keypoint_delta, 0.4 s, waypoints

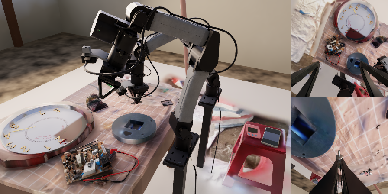R -45 573 968, -4 100 -4, -52 1 85, 8. L -131 348 676, -46 89 0, -2 -2 100, 98. Camera 644, 0 50 87, 100 1 0

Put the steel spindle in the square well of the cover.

R498495393480498497501499492 L500500500
